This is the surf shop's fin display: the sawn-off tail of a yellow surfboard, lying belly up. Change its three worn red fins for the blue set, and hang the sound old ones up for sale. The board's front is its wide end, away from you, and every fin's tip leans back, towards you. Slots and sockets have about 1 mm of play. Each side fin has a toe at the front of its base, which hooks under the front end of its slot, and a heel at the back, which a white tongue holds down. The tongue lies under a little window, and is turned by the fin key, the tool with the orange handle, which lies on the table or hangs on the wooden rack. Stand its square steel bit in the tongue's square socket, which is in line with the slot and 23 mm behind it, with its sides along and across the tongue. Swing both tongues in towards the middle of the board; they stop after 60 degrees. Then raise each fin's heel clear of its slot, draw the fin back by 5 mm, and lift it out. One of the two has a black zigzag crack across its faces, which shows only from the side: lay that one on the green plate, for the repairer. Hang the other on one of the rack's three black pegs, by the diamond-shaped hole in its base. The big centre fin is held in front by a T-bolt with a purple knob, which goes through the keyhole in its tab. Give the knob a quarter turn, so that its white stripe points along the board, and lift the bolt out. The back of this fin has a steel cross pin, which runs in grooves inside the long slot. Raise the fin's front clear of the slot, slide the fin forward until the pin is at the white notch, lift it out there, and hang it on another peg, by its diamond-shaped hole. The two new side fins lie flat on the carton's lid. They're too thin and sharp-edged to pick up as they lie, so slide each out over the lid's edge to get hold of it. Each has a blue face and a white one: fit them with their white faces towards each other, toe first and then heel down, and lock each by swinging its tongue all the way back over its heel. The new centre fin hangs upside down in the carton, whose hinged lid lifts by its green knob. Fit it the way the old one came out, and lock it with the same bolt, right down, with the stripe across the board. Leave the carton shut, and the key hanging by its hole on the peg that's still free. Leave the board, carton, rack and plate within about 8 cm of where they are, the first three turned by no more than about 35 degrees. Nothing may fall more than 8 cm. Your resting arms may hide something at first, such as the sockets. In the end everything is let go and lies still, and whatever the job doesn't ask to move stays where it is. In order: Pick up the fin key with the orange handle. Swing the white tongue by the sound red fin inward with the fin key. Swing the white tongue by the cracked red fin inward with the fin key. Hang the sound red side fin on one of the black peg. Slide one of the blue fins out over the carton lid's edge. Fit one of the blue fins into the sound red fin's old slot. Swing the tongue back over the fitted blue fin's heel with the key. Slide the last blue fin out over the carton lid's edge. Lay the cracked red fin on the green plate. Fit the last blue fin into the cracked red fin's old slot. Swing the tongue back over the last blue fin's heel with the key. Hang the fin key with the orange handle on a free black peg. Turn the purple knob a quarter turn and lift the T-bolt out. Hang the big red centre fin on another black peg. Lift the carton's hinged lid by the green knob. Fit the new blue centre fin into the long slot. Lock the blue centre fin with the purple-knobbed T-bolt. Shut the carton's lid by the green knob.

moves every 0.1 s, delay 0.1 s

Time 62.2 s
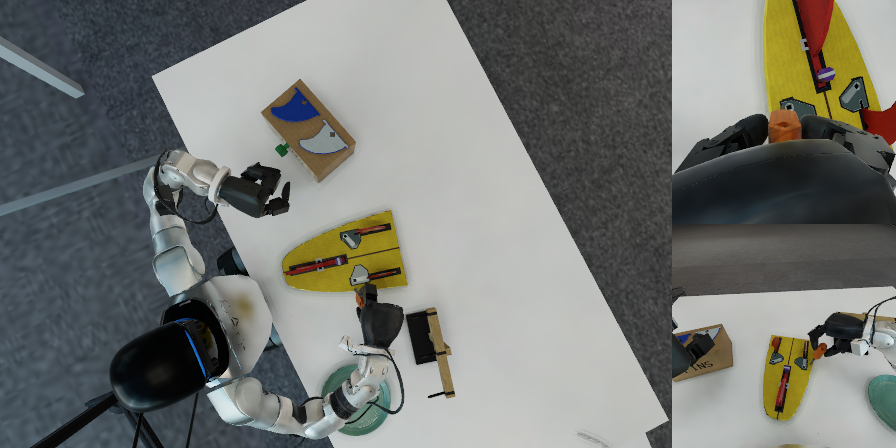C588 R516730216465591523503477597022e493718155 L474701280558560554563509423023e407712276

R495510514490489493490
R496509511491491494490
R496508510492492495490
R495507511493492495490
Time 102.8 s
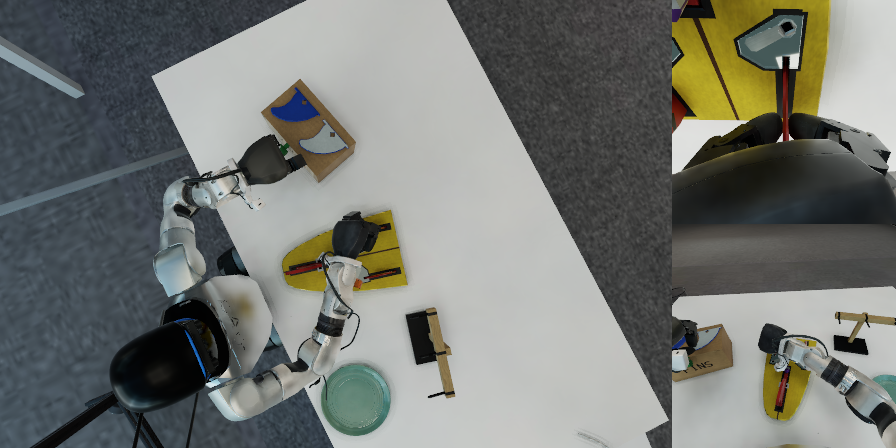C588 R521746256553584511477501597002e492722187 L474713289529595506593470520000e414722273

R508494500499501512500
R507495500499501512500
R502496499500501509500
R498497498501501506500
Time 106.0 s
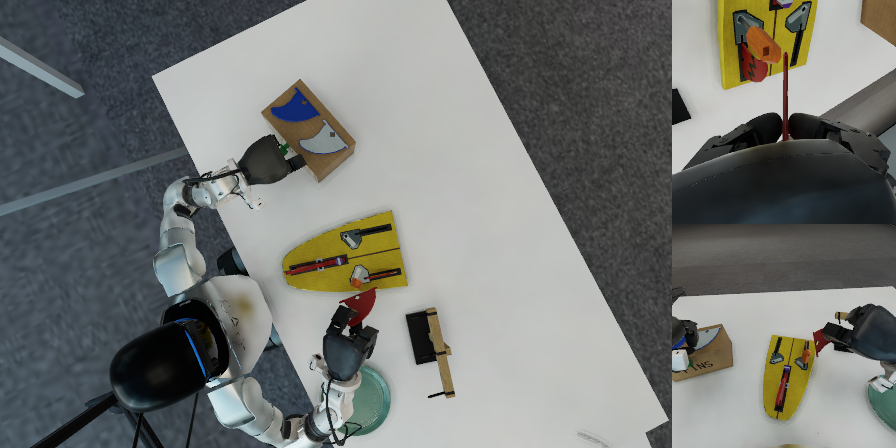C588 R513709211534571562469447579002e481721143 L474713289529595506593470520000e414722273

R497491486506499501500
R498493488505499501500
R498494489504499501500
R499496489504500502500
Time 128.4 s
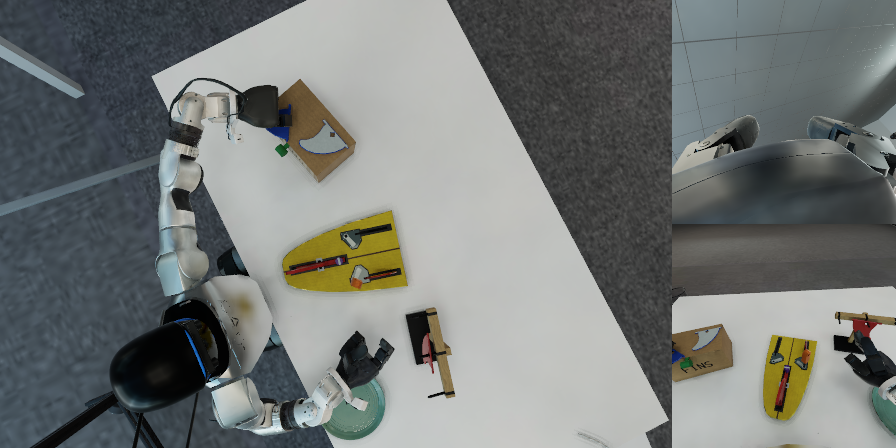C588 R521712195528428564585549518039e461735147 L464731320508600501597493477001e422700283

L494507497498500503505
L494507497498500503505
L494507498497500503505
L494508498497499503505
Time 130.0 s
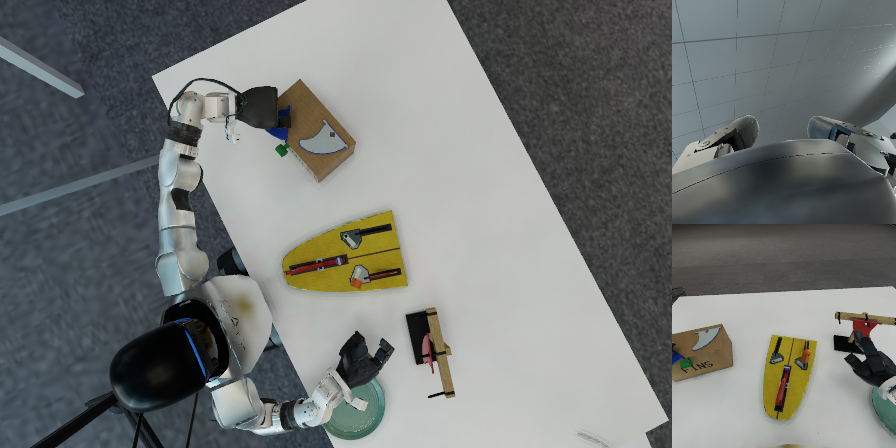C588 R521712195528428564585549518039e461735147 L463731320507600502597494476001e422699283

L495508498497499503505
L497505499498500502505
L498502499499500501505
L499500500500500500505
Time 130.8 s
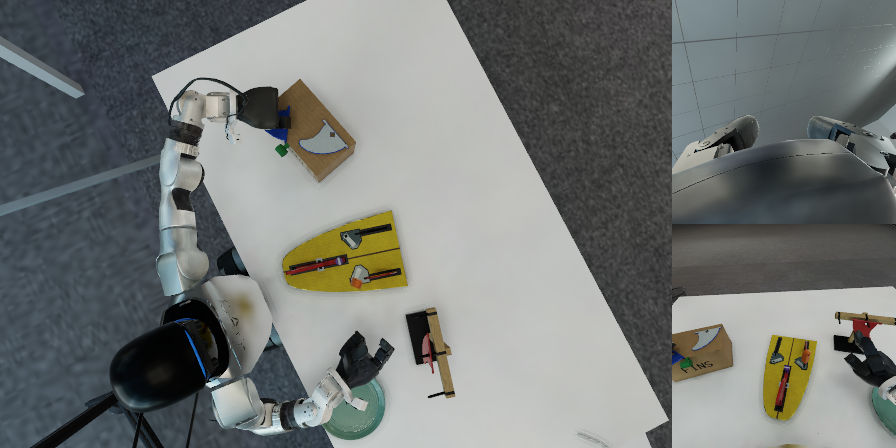C588 R521712195528428564585549518039e461735147 L463731319504600501597496474001e422698283

L500474501500499498505
L506461501502494492507
L511453502504489486507
L519443501506487478509
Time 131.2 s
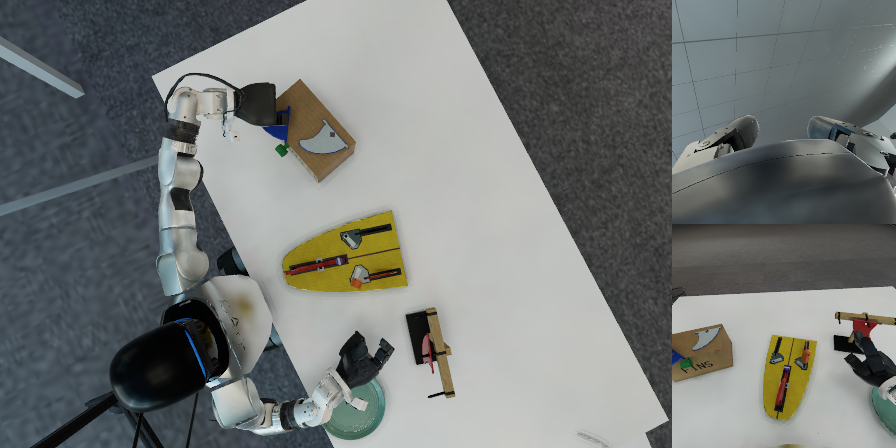C588 R521712195528428564585549518039e461735147 L462725320501600502598500479002e421697283

L521439501508486475508
L516446500508485475511e475503493
L514451499508484476510e479505493
L512457498508484476512
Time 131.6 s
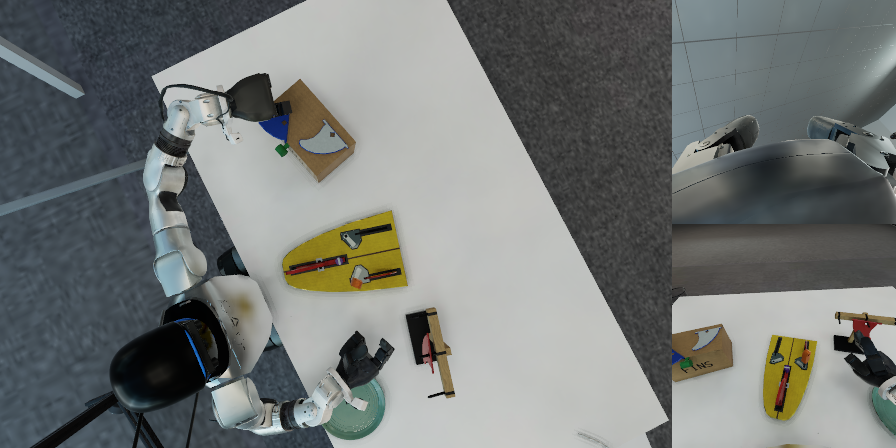C588 R521712195528428564585549518039e461735147 L466712321518598513598483495007e413701280

L511460498508484476510
L504469500508483479511
L501474500508483480510
L498482499508483481512
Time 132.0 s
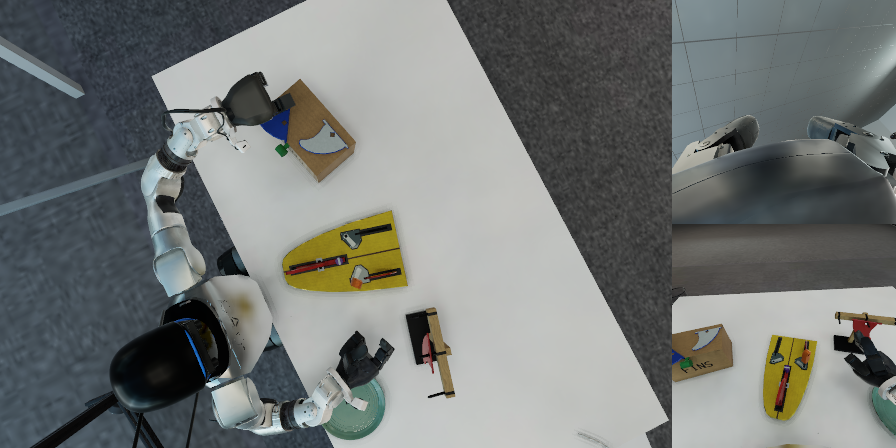C588 R521712195528428564585549518039e461735147 L470704319536590525591461510013e409707278

L497486498508482481510
L495492498509482482512
L493496497509482482510
L491504496509482483512
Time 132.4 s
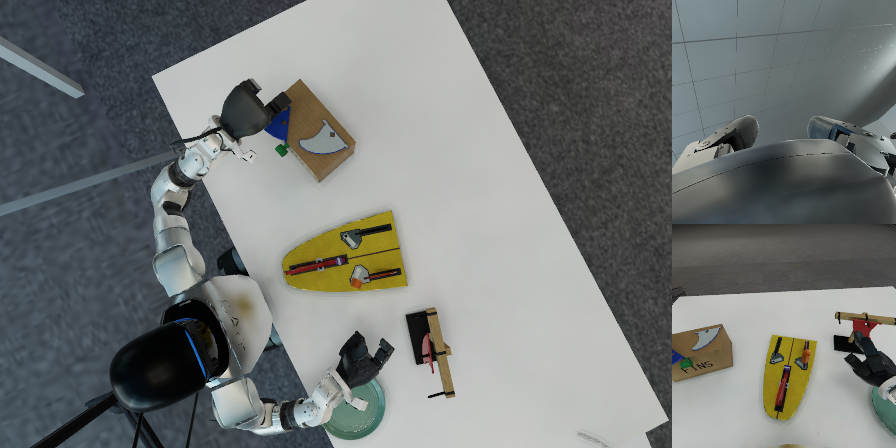C588 R521712195528428564585549518039e461735147 L470702318547579539578442523020e410717274

L490507495509482483510
L489513494509482484510
L488517493510482485508
L487523492510482485507
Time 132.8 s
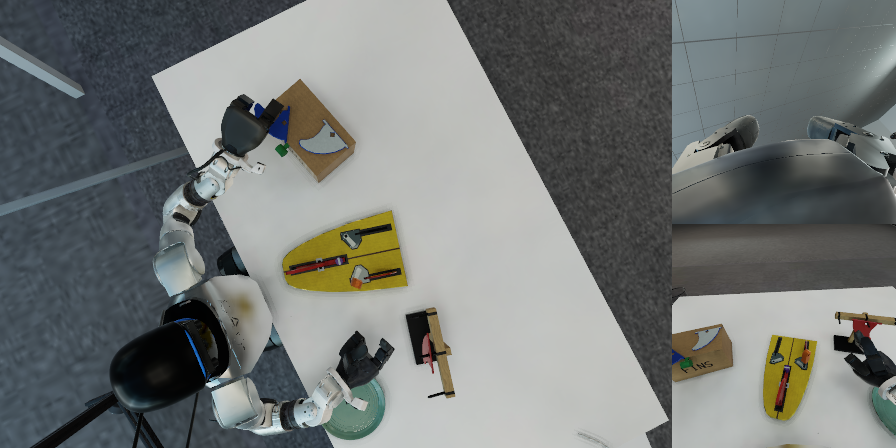C588 R521712195528428564585549518039e461735147 L467708316551566555560427533026e412729266

L486526491510483485506
L485529490509484486505
L485530491509485487505
L488523493507488491505
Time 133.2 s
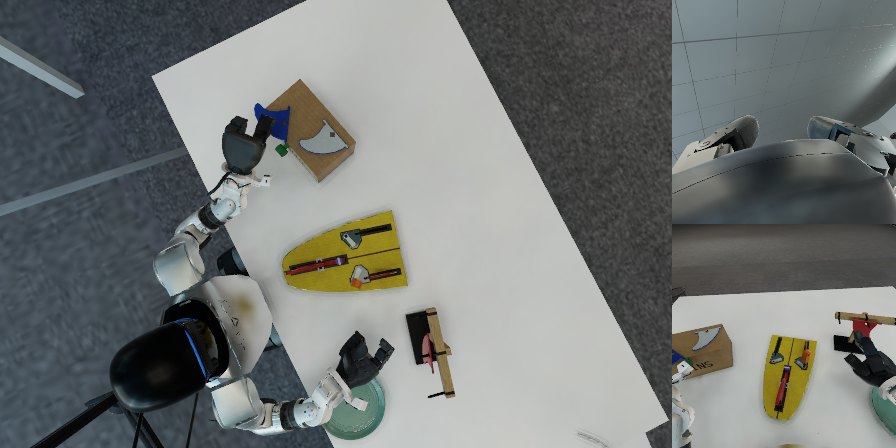C588 R521712195528428564585549518039e461735147 L463718313550552570538415536027e415738253

L490520494506491493505
L491518495505493495505
L492519495503495496505
L494516495502496496500
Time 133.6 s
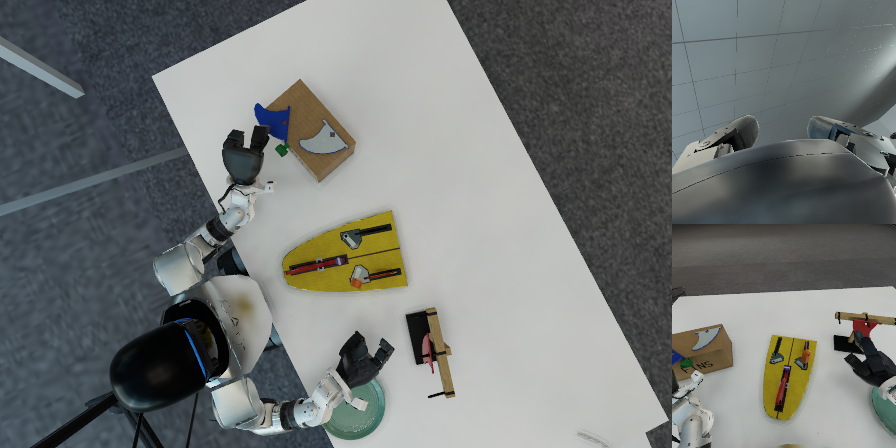C588 R521712195528428564585549518039e461735147 L460726311545543578527410534028e418741245

L495513496502497497500
L495511496501497497500
L495509497501498498500
L495509497501497497500
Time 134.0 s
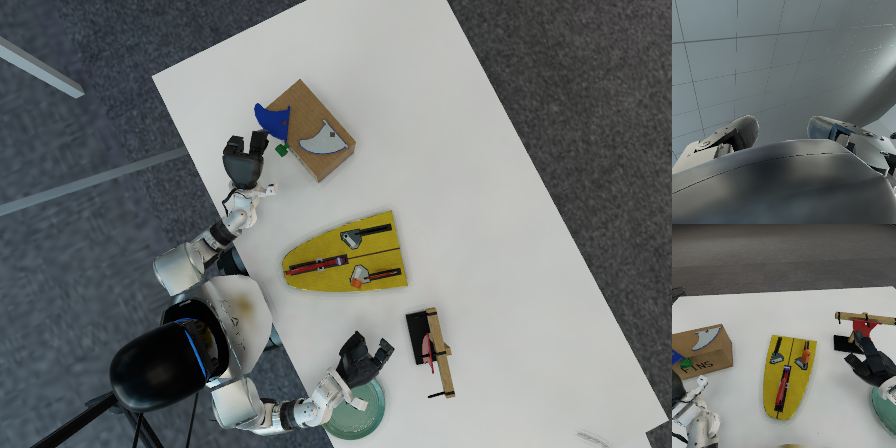C588 R521712195528428564585549518039e461735147 L459730310544540581522408533028e419741242

L495509498501497497500
L495509497501497497500
L496504498
L498502498
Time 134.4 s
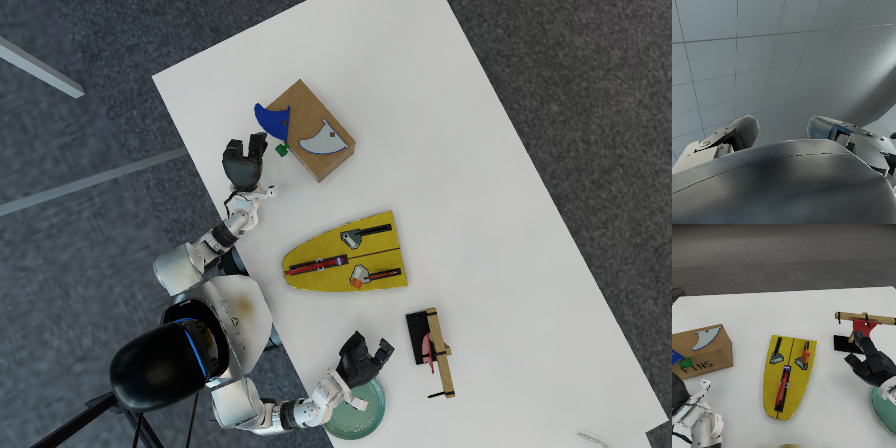C588 R521712195528428564585549518039e461735147 L457733309542538582519407533028e420742240

hold
hold
hold
hold
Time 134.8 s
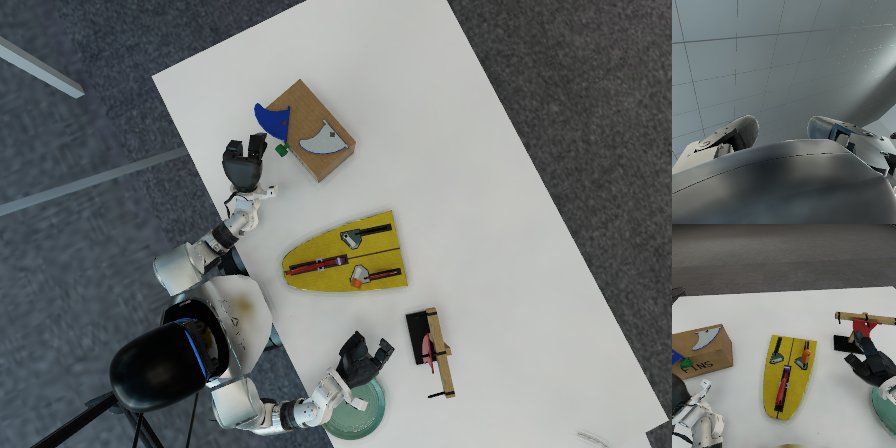C588 R521712195528428564585549518039e461735147 L457733309542537583518407533028e420742240

hold
hold
L502499504
L505499509
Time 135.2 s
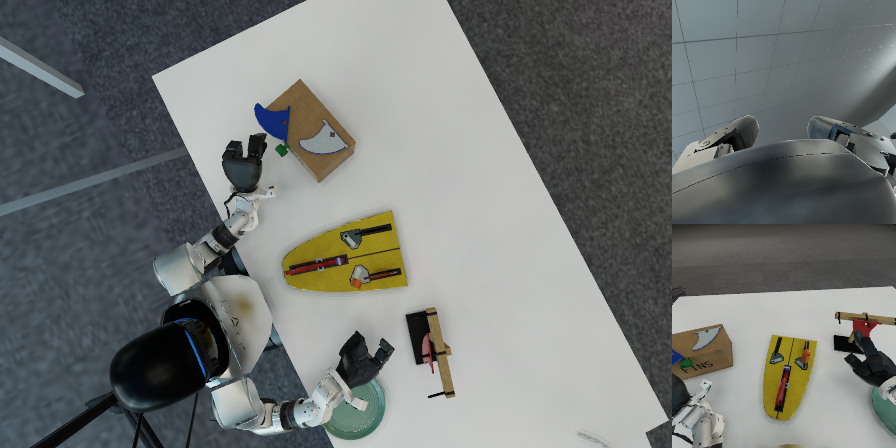C588 R521712195528428564585549518039e461735147 L457733309542537583518407532028e420742240

L506500512
L505501512
L504501510
L503500507
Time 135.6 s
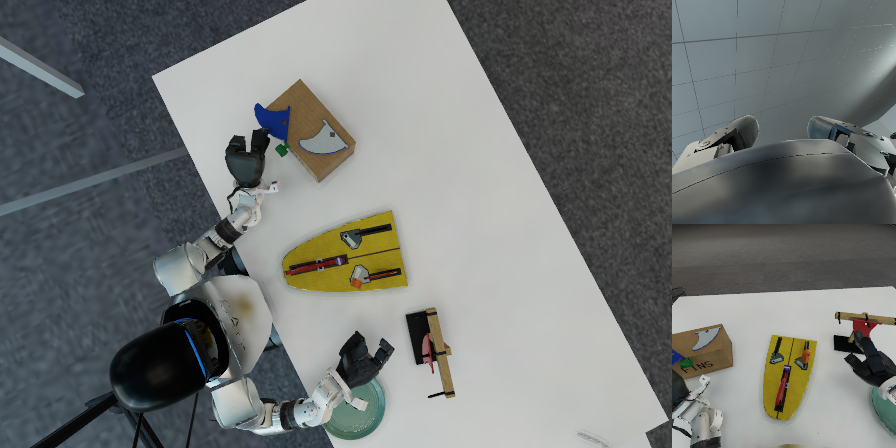C588 R521712195528428564585549518039e461735147 L459733312542537583517407533028e422742243

L502499506
L503499507
L504498508
L504499508
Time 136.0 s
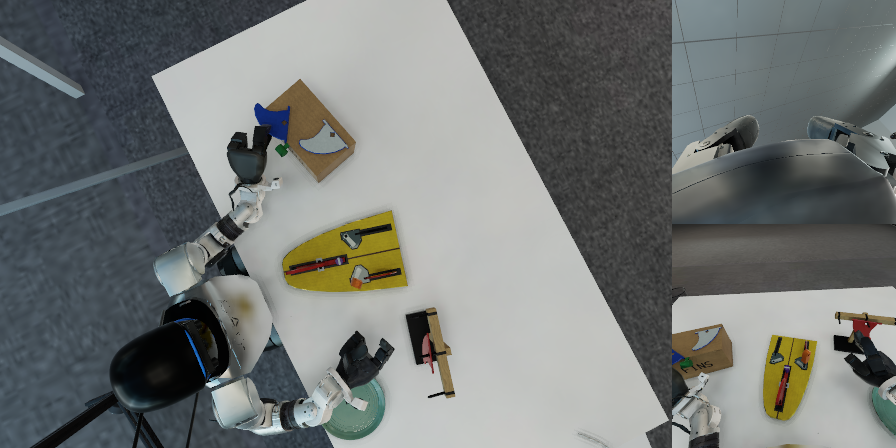C588 R521712195528428564585549518039e461735147 L460733314542537583518407533028e423741244

L502499505
L501499503
L500498502500500500470
L500498501500500500470
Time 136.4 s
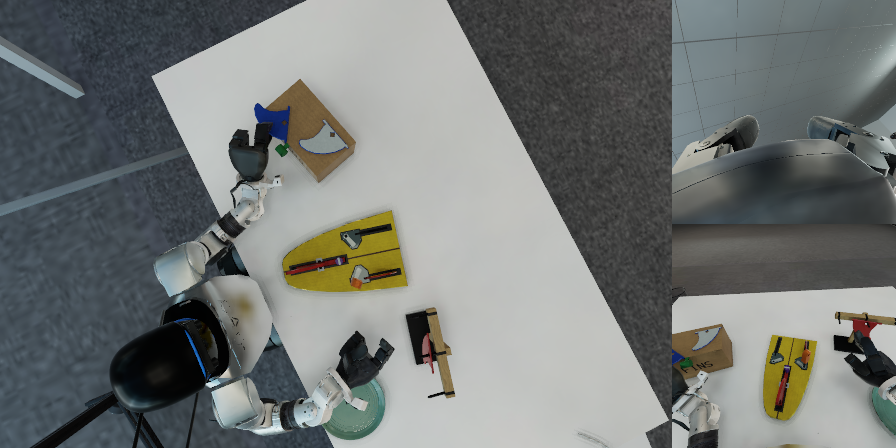C588 R521712195528428564585549518039e461735147 L460734315542537583518407533025e424741246

L501498501500500500480
hold
hold
hold
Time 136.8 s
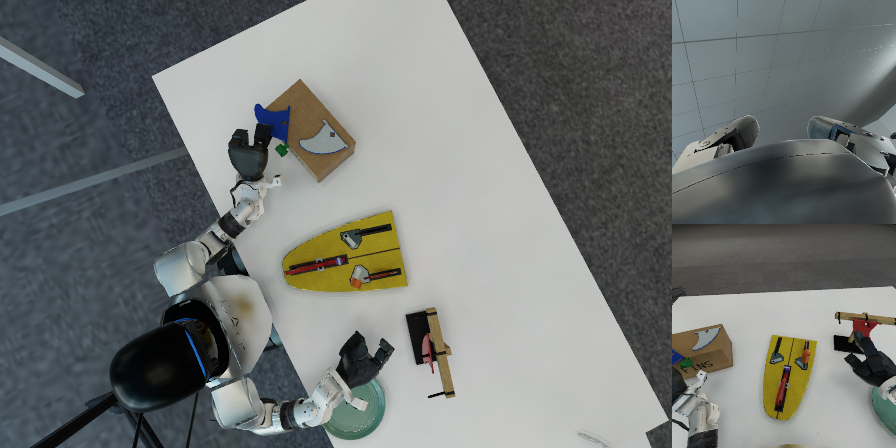C588 R521712195528428564585549518039e461735147 L460733315542537583517407532005e424741246

hold
hold
hold
hold
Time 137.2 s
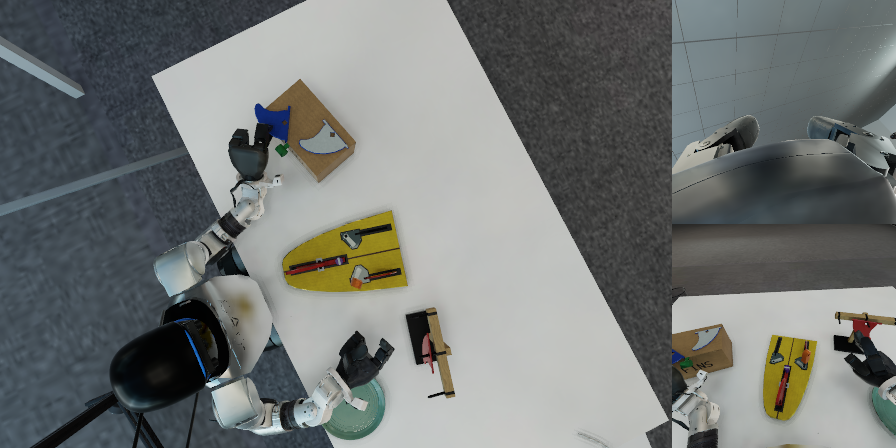C588 R521712195528428564585549518039e461735147 L461733316542537583517407533005e424741246

hold
L500497500
L500494500
L500491500
L499489500
L499484500
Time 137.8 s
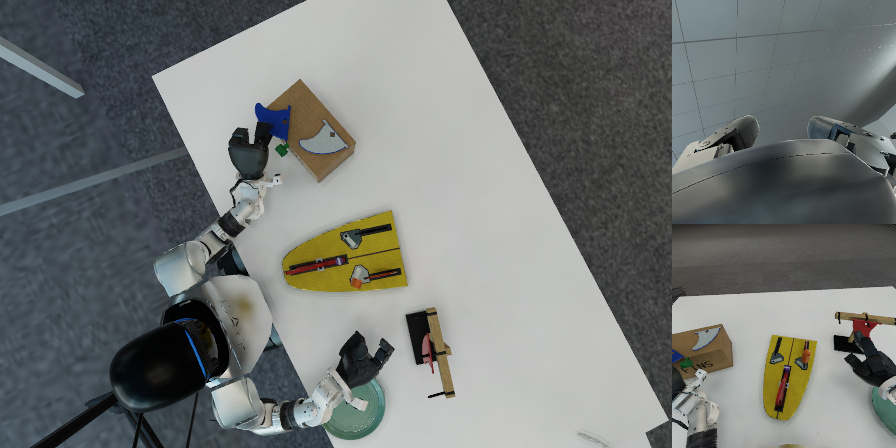C588 R521712195528428564585549518039e461735147 L461732316542539582518408535005e424741246

L499481499
L499479499
L500478499503500500500
L500484499503500500500
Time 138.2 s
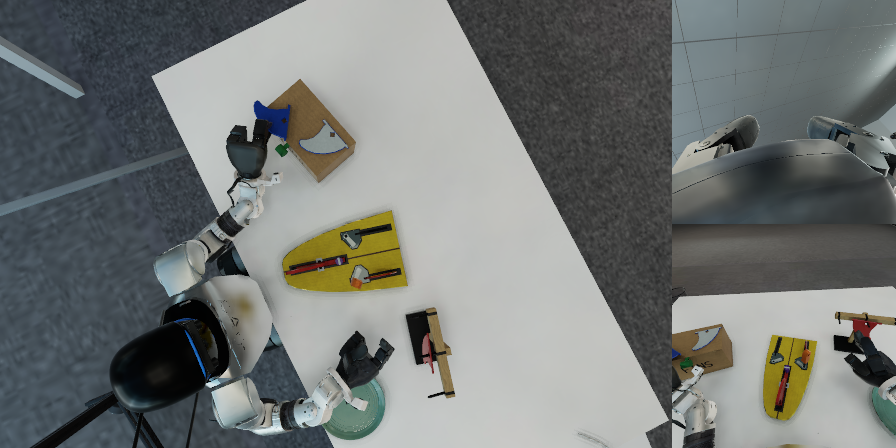C588 R521712195528428564585549518039e461735147 L461727316542540582518408535004e423741247

L500489499503500499500
L500493499
L499493500
L500494500
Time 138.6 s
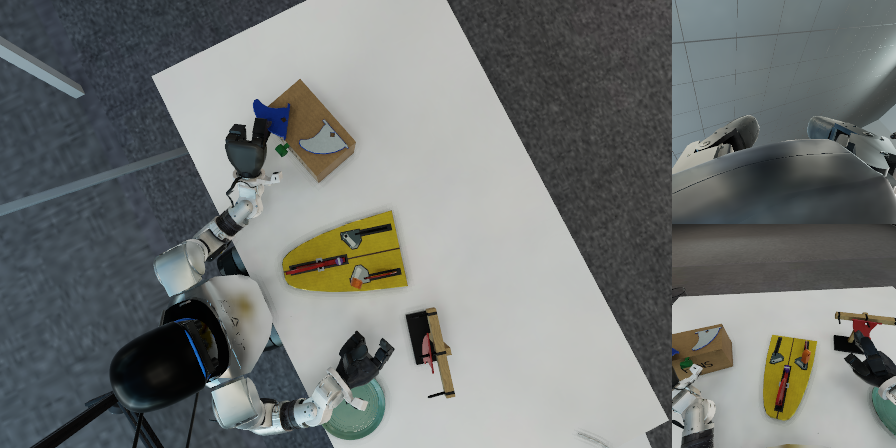C588 R521712195528428564585549518039e461735147 L461725316542540582519408535004e423741248

L499494500
L500494499
L500495499
L499495500
L499495500
L500495500
L500495499
L499495499
L499495500
L499495500
R498499509500497492500 L503494493500507496500
R496498517499494485500 L506492487497514493500
R496498523498493479500 L509490482495520491500
R496497525497492478500 L511489480495521489500
R496498525498492477500 L511489480495521489500
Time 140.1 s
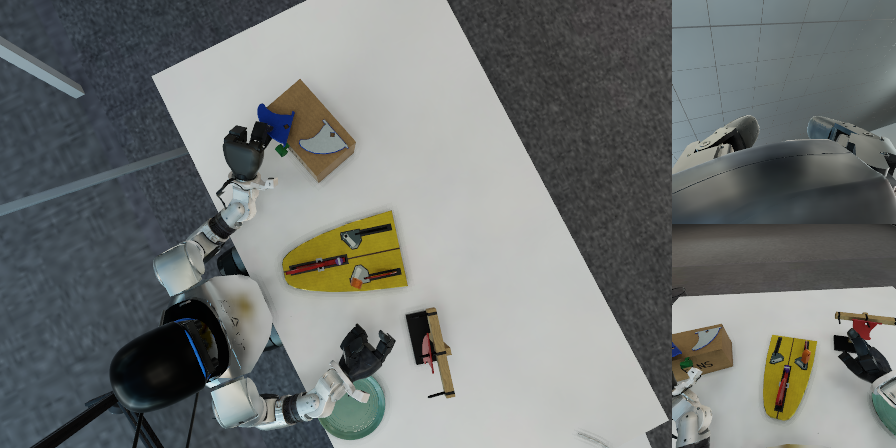C588 R520712201511425565591534525039e463736150 L462724312556541572519409537004e419740246

R496498525498492477500 L511490480494521489500
R495498526498492477500 L510489481495521489500
R495497526497492477500 L509489481495521489500
R495497526498492477500 L509489481494521489500
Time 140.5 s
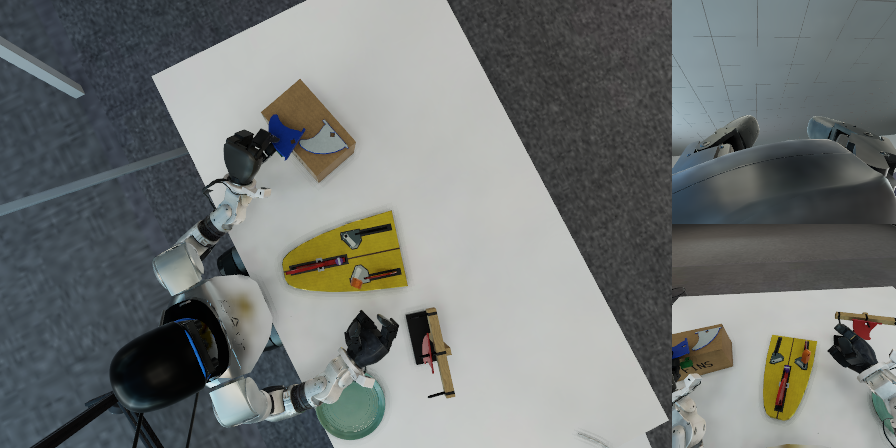C588 R518711209484426566594510534039e468737154 L467723305576539552519410540003e413740245

R495496526498492476500 L508489481494520489500
R494497527498492476500 L508490482494520489500
R494497527498492476500 L507490482494520489500
R494497527498492477500 L507490482494520489500
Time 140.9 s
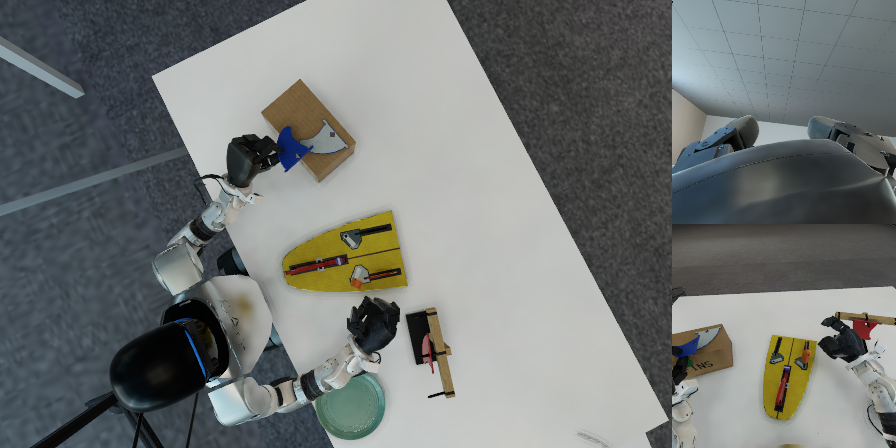C588 R517710217459435564589486542039e474737160 L470721299590534528520412543003e410739245

R494496526498492476500 L507490482493520489500
R493496526498492476500 L507490482493520489500
R493496526498492476500 L506491483493520489500
R493496527498491476500 L506491483493519489500
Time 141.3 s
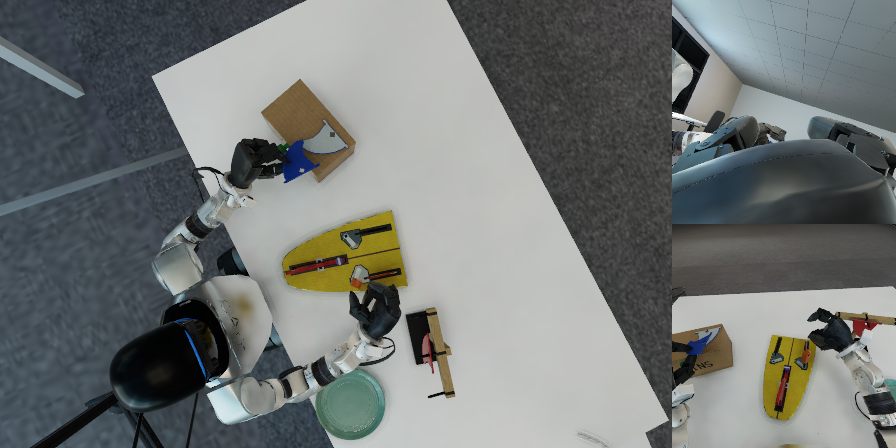C588 R515709226438449560579464551039e480735166 L474719292597525502522414546003e408737247

R494496527498491476500 L506491483493519489500
R494496526498491476500 L506491483493519489500
R493496526498492476500 L507491482492520489500
R493496526498492476500 L507490482492520488500
